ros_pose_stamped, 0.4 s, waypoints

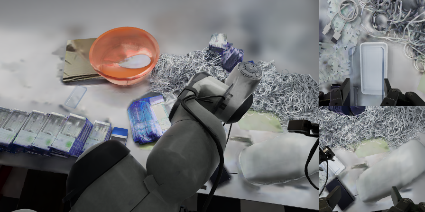R 399 -360 345, 33 -6 -94, -17 -98 0, 88. L 515 -162 92, -3 3 -100, 56 -83 -4, 63. Camera 152 30 898, 46 6 -89, 12 -99 0
right_pose: {position: {x: 0.3994, y: -0.3605, z: 0.3453}, orientation: {x: 0.982, y: -0.086, z: 0.170, w: 0.013}}
right_gripper: {position: 0.0877}
left_pose: {position: {x: 0.5149, y: -0.1619, z: 0.0919}, orientation: {x: -0.955, y: -0.295, z: 0.010, w: 0.018}}
left_gripper: {position: 0.0627}

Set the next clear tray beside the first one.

right_pose: {position: {x: 0.3995, y: -0.3606, z: 0.3454}, orientation: {x: 0.982, y: -0.085, z: 0.170, w: 0.014}}
right_gripper: {position: 0.0873}
left_pose: {position: {x: 0.5367, y: -0.0089, z: 0.1162}, orientation: {x: -0.985, y: -0.174, z: 0.001, w: 0.000}}
left_gripper: {position: 0.0625}
